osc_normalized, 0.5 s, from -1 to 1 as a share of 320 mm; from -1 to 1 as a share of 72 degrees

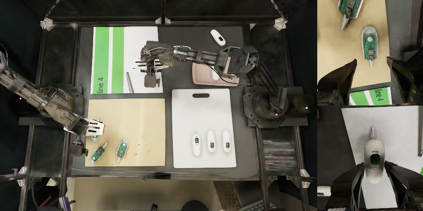R 158 51 56, 0 1 -100, -1 100 1, 36. L -109 298 67, -1 0 -100, 13 99 0, 56. Camera -218 16 986, 22 0 -98, 0 -100 0

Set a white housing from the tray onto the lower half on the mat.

[-0.001, -0.002, -0.049, 0.000, 0.000, 0.000, 0.06, 0.000, 0.000, 0.000, 0.000, 0.000, 0.000, -0.72]
